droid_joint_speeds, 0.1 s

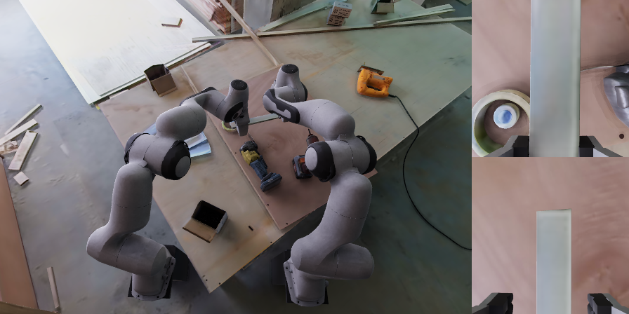R joints -5 41 19 -84 -14 123 135, 708 -215 185, 0 0 -100, -95 -30 0, 55. L joints -15 45 -17 -82 15 125 81, 640 -10 153, 0 0 -100, -95 -31 0, 32. Camera -93 -6 1224, 45 0 -89, 3 -100 2

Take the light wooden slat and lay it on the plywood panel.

[0.01, 0.04, -0.01, -0.01, -0.01, 0.05, 0.01, 0.25, 0.00, 0.00, 0.00, 0.00, 0.00, 0.00, 0.00, 1.00]
